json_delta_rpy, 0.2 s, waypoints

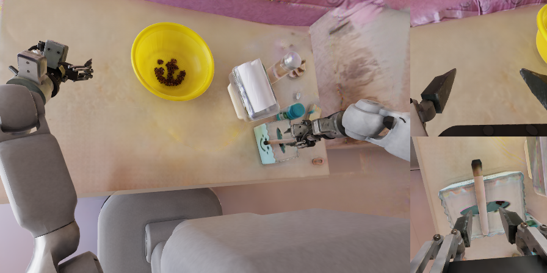R 275 -388 141, 1 1 -100, 100 6 1, 42. L 532 321 133, 77 -25 -59, -31 -95 1, 88. Camera 151 200 850, 17 -34 -92, -7 -94 33

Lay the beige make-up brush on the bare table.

{"right": {"position": {"x": -4.0, "y": -0.6, "z": -34.9}, "rotation": {"roll": 0.1, "pitch": 0.5, "yaw": 0.1}, "grip": 0.46}}
